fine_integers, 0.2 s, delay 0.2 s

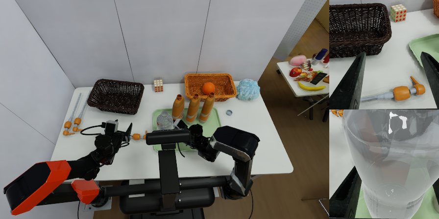R 260 -9 125, 58 80 -14, 81 -59 1, 73. L 257 180 177, 94 -26 -20, -27 -96 0, 66. Camera -131 -7 863, 56 0 -83, -4 -100 -2
25954,-897,12545,-17859,-9175,-15589,7304,25740,17955,17699,22886,-3135,18678,6588

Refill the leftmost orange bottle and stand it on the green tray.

25899,-957,12428,-17854,-9174,-15593,9400,25740,17955,17699,22886,-3135,18678,6568
